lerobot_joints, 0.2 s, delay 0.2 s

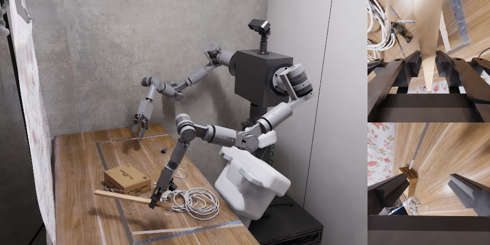R joints 141 -69 -101 -77 46 82 76, 636 -165 138, 46 46 -76, -54 -54 -65, 74. L joints 27 70 -97 -45 -27 90 -145, 719 497 107, 32 -26 -91, 63 78 0, 27. Camera 1024 1677 891, -32 -88 -34, -94 34 0
{"right_j1.pos": 141.2, "right_j2.pos": -69.1, "right_j3.pos": -100.7, "right_j4.pos": -76.7, "right_j5.pos": 46.0, "right_j6.pos": 81.6, "right_j7.pos": 76.3, "right_grip.pos": 100, "left_j1.pos": 27.2, "left_j2.pos": 69.6, "left_j3.pos": -96.6, "left_j4.pos": -45.0, "left_j5.pos": -27.0, "left_j6.pos": 90.2, "left_j7.pos": -144.8, "left_grip.pos": 37}

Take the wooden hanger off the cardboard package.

{"right_j1.pos": 141.2, "right_j2.pos": -69.1, "right_j3.pos": -100.7, "right_j4.pos": -76.7, "right_j5.pos": 46.0, "right_j6.pos": 81.6, "right_j7.pos": 76.3, "right_grip.pos": 100, "left_j1.pos": 31.2, "left_j2.pos": 69.8, "left_j3.pos": -98.1, "left_j4.pos": -39.6, "left_j5.pos": -25.5, "left_j6.pos": 80.9, "left_j7.pos": -143.8, "left_grip.pos": 19}
